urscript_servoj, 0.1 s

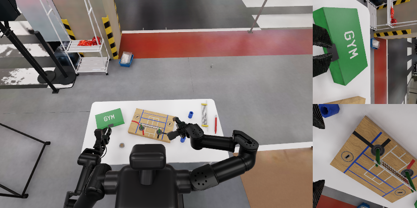R joints -97 -72 115 -146 6 50 40, 426 -195 186, 50 18 -85, 76 38 53, 95. L joints 26 33 14 -126 40 35 11, 458 351 101, 87 -1 -49, -1 -100 1, 12. Camera -108 -42 1327, 55 -1 -84, -2 -100 -1
servoj([-1.7013, -1.2569, 1.9998, -2.5478, 0.1113, 0.8683, 0.6926]) # right
rq_move(0) # right
servoj([0.4507, 0.5733, 0.2404, -2.2018, 0.6973, 0.6104, 0.1953]) # left
rq_move(223) # left

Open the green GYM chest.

servoj([0.4760, 0.6092, 0.2342, -2.1341, 0.6698, 0.5385, 0.0976]) # left
rq_move(249) # left
